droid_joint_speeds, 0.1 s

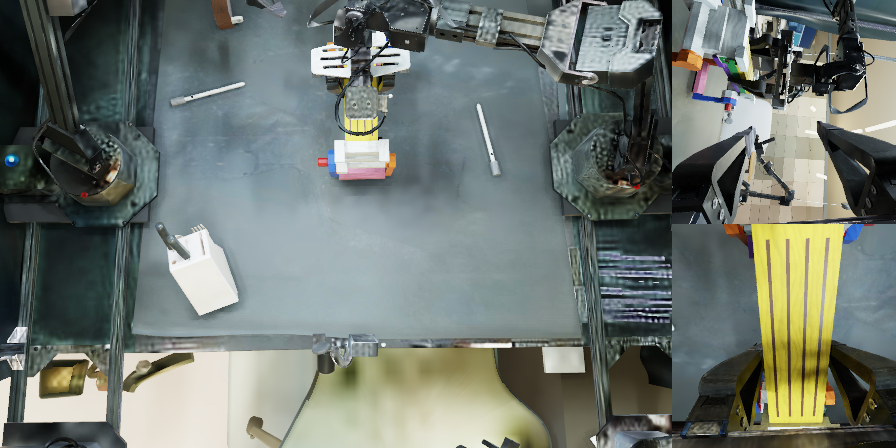R joints -17 25 -19 8 87 -107, 106 -10 139, -14 -3 -99, -1 100 -3, 54. L joints 62 28 0 -79 107 21, 227 116 231, -77 -64 0, 11 -14 98, 63. Camera -291 28 1039, 18 1 -98, -1 -100 -1

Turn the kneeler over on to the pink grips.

[0.01, 0.01, 0.00, 0.00, 0.00, -0.01, 0.80, 0.00, 0.00, 0.00, 0.00, 0.00, 0.00, 0.00]
